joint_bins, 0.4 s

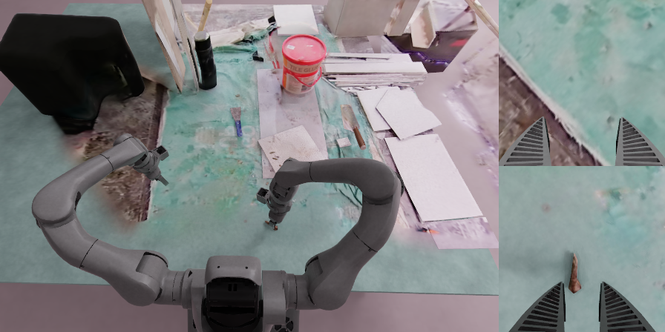R joints 88 -35 -140 -130 134 -53 -17, 319 -139 51, 0 0 -100, 85 -52 0, 49. L joints -96 61 154 -109 -82 62 -14, 506 401 92, 25 7 -97, -65 -73 -22, 99. Camera -88 -44 1187, 52 2 -86, 3 -100 -1

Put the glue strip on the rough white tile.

128 131 129 125 134 132 124 105 128 128 128 128 128 128 128 213
